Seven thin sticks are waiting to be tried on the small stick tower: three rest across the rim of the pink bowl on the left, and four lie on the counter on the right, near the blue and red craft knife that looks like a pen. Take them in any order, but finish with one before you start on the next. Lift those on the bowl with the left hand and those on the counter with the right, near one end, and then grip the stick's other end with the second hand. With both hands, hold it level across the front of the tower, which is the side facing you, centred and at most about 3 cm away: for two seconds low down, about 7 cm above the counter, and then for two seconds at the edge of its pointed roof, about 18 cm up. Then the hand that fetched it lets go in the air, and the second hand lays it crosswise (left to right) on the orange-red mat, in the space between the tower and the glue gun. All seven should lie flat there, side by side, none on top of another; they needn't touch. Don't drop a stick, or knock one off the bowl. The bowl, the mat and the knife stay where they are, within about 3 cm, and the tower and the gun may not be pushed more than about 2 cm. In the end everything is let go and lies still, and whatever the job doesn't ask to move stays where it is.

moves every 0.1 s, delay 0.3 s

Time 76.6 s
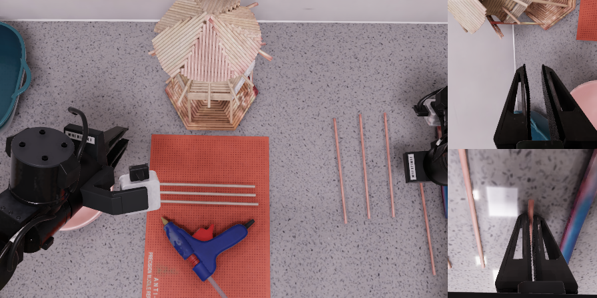C573 R586717309499600509600500502003 L470669309538560571499576435016

R500502499
R500502499
R500502499
R500502500
R500502499
R500502499
R500502499
hold
R500498499 L505502501500500499509
R500494499 L510504502500500499509
R499486500500503501498 L514512506500501499505
R497478499500506502498 L517521508
R493472504502512504498 L516529510
R489469507504517506498 L515533510498502500500
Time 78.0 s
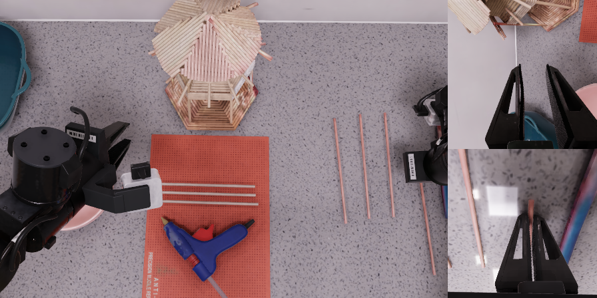C573 R586717308499600508600501502003 L472669310538559572501577436024

R486473510505517507498 L512533510
R483477510505517507498 L510531510
R481481512505517507498 L508526509
R480482512505516508498 L506523507
R479484513506516508498 L505519506
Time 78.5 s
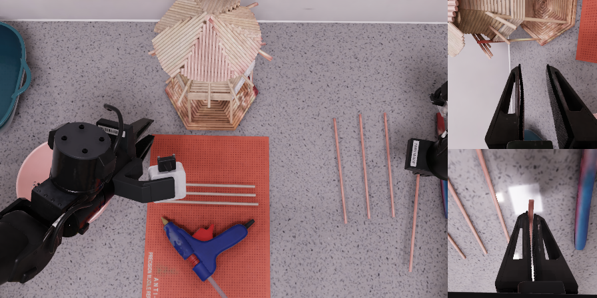C573 R582709309493599508597509476003 L478681316540558571500577436024

R479484514507516508498 L504517505
R477485514508516507498 L503515505
R477486513508516507498 L502513504
R475488511508516507498 L502512503500501500500
R476488510508516507498 L502511503
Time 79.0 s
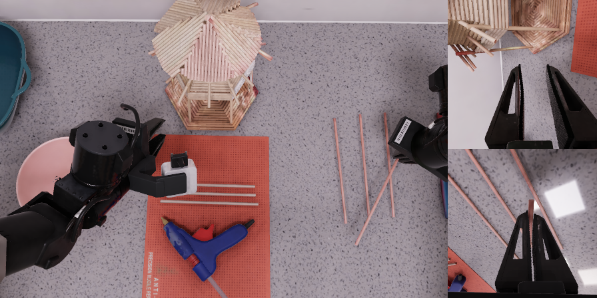C573 R573705314484597517582523448003 L481689319540559570500577436024

R475488509508516506498 L501511503
R475488509509516506498 L501511503
R474489507510515505498 L501510503
R474489505510515505498 L501509503
R472489504510516505498 L501507502
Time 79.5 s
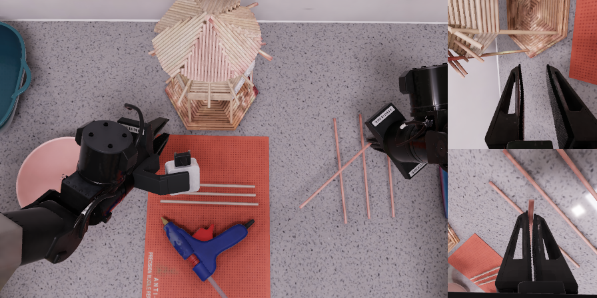C573 R562703320481593533559537428003 L482693321540558571500577436024

R472490504510516505498 L501504501
R470491502511515504498 L501502500
R470491502511515504498
R467492500511514504498
R467494501512514503498
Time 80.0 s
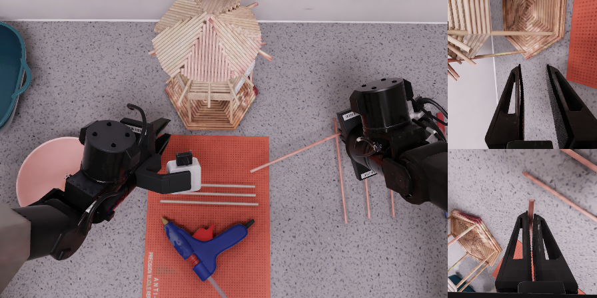C573 R551701323488585551531552420003 L482696321540559570500577436024

R465496500512513502498
R463496500512512502498
R466496501510508502498
R468494503509505502498
R475493504507503502498
